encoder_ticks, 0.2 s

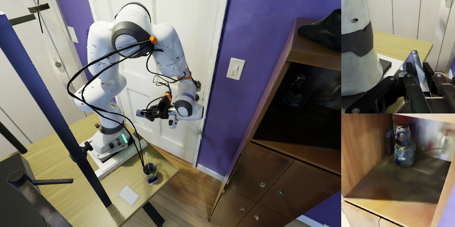R joints -73 21 30 -144 13 91 16, 32 175 162, -85 -47 -24, -48 88 -2, 20. Camera 661 -224 811, -53 52 -67, 70 71 0
1218,2290,2387,406,2193,3084,2235,20

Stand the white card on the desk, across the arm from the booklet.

1247,2257,2431,333,2201,3149,2210,20
